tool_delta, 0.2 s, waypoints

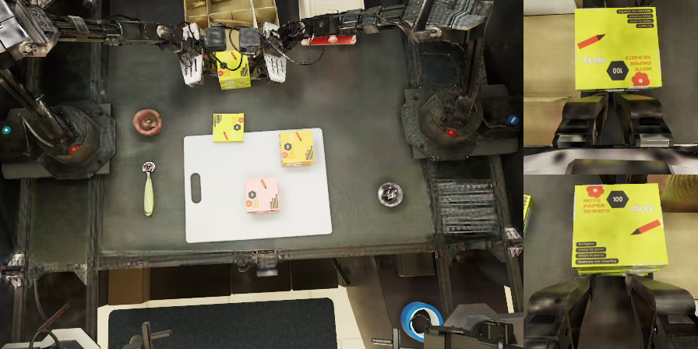R -24 977 480, -59 80 -6, -10 0 99, 31. L -122 979 482, 53 85 4, 9 -2 -100, 4. Camera 1002, 0 98 20, 100 0 0

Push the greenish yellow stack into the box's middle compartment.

R525488494500505497501 L515509494500503502499
